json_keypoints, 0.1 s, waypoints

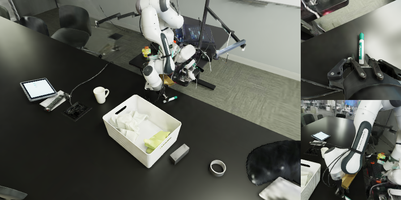R 392 268 27, -40 17 -90, 42 91 -1, 43. Camera 1337 848 1061, -57 -44 -69, -61 79 0
{"arm": {"points": [440.5, 246.9, 135.1, 379.2, 239.1, 27.5, 405.8, 296.7, 26.8]}}

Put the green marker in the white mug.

{"arm": {"points": [446.2, 251.2, 127.7, 385.3, 243.6, 19.8, 411.6, 301.9, 19.7]}}
